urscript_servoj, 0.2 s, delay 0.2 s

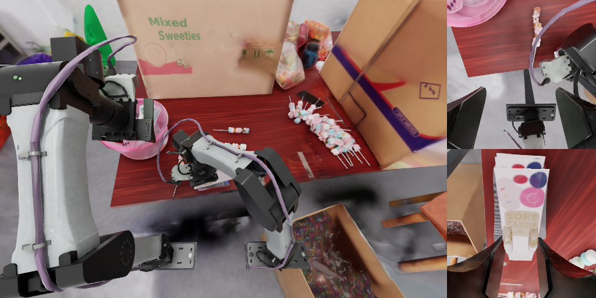R joints 45 113 84 -61 0 -63, 271 36 55, 0 0 -100, 95 31 0, 37. L joints 10 85 110 -87 5 10, 274 230 314, 47 -1 -88, -2 -100 0, 87. Camera 0 0 700, 52 -2 -85, -1 -100 1
servoj([0.7891, 1.9800, 1.4631, -1.0566, -0.0011, -1.1062]) # right
rq_move(147) # right
servoj([0.1791, 1.4834, 1.9219, -1.5227, 0.0933, 0.1716]) # left
rq_move(0) # left

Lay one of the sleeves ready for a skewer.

servoj([0.7897, 1.9419, 1.4960, -1.1301, -0.0011, -1.1056]) # right
rq_move(155) # right
